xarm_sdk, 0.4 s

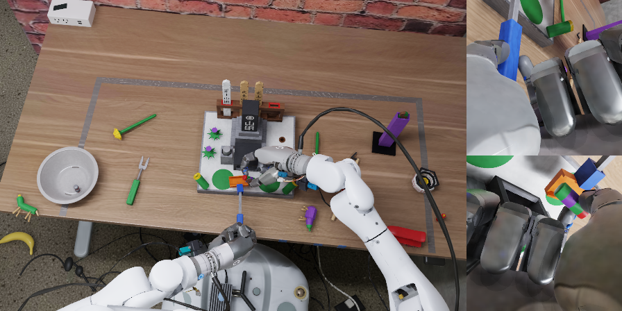R 443 -2 111, -39 54 -75, -92 -27 28, 11, tips -20 -153 235, -18 -171 236, -2 -142 143, 18 -144 136, 36 -150 126. L 313 5 81, 90 0 -44, 3 -100 7, 13, tips -41 152 228, -42 173 229, -14 143 136, 7 145 130, 26 152 122. Camera -9 -10 1352, 38 4 -92, 10 -100 0
right.set_servo_cartesian([443.4, -2.4, 110.6, 159.3, 37.0, -86.5])
right.set_gripper_position(95)
right.move_thumb(-20.3, -153.4, 234.9)
right.move_index(-18.5, -170.9, 235.7)
right.move_middle(-2.1, -142.2, 142.8)
right.move_ring(17.8, -144.3, 136.3)
right.move_little(35.9, -150.5, 125.5)
left.set_servo_cartesian([313.2, 4.5, 81.3, 171.1, -63.3, 9.9])
left.set_gripper_position(114)
left.move_thumb(-41.3, 152.4, 227.7)
left.move_index(-42.3, 173.2, 228.9)
left.move_middle(-13.6, 143.0, 135.7)
left.move_ring(6.9, 145.1, 130.5)
left.move_little(25.6, 151.5, 121.5)

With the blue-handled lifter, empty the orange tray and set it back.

right.set_gripper_position(41)
right.move_thumb(-20.5, -153.1, 235.1)
right.move_index(-18.6, -171.2, 235.8)
left.set_servo_cartesian([311.1, -5.0, 72.8, 172.9, -63.2, 6.4])
left.set_gripper_position(0)
left.move_thumb(-41.7, 151.6, 228.1)
